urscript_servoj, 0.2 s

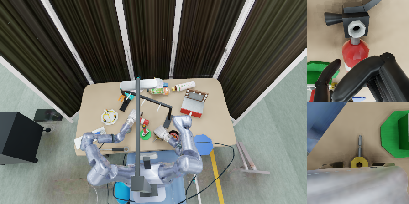R joints 83 -97 -29 -115 -31 87 -28, 287 -89 21, -16 20 -97, 78 62 0, 56, tips -14 83 140, -25 126 153, -27 73 96, -43 81 86, -57 79 69. L joints -51 -97 -24 -87 37 45 61, 439 55 44, -9 -51 -86, 91 -39 14, 59, tips 24 78 134, 44 126 147, 37 72 85, 53 78 76, 67 77 62. Camera -114 -38 1331, 48 -2 -88, -6 -100 -1
servoj([1.4541, -1.6986, -0.5136, -1.9994, -0.5434, 1.5180, -0.4930]) # right
rq_move(114) # right
set_thumb([-0.014, 0.083, 0.140]) # right
set_index([-0.025, 0.126, 0.153]) # right
set_middle([-0.027, 0.073, 0.096]) # right
set_ring([-0.043, 0.081, 0.086]) # right
set_little([-0.057, 0.079, 0.069]) # right
servoj([-0.8831, -1.6959, -0.4137, -1.5117, 0.6511, 0.7878, 1.0672]) # left
rq_move(103) # left
set_thumb([0.024, 0.078, 0.134]) # left
set_index([0.044, 0.126, 0.147]) # left
set_middle([0.037, 0.072, 0.085]) # left
set_ring([0.053, 0.078, 0.076]) # left
set_little([0.067, 0.077, 0.062]) # left

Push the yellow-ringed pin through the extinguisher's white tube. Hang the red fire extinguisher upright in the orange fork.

servoj([1.4453, -1.7173, -0.5110, -1.9699, -0.5394, 1.5112, -0.4904]) # right
rq_move(120) # right
set_thumb([-0.014, 0.084, 0.139]) # right
set_index([-0.025, 0.127, 0.153]) # right
servoj([-0.8773, -1.7194, -0.4096, -1.4760, 0.6756, 0.7766, 1.0529]) # left
rq_move(86) # left
set_thumb([0.024, 0.078, 0.133]) # left
set_index([0.044, 0.125, 0.147]) # left
